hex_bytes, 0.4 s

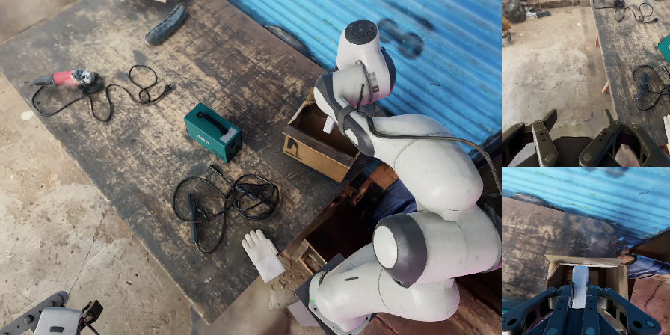R 306 814 677, 20 93 29, 87 -3 -49, 20. L -416 821 14, -29 88 38, 80 0 60, 85. Camera 1222, 0 90 44, 100 0 0

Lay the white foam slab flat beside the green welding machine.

75162272589380A86CFFE80080080080080080008F
